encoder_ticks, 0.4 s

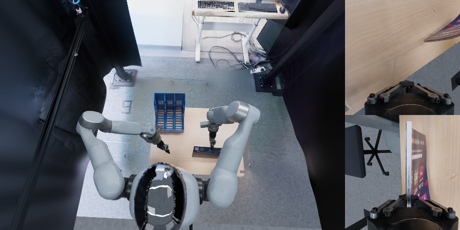R joints 36 72 -140 87 65 -13 -58, 260 -310 208, -61 -10 -79, 79 -3 -61, 8. L joints -11 -52 98 -104 -140 32 -13, 220 5 180, -34 -48 -81, -26 -78 57, 0. Camera 44 -26 1456, 35 2 -94, 5 -100 0
2462,2871,460,3035,2790,1895,1389,8,1920,1460,3167,866,453,2410,1900,0

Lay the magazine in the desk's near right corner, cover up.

2485,2893,444,3097,2627,1934,1428,0,1920,1460,3167,866,453,2410,1900,0
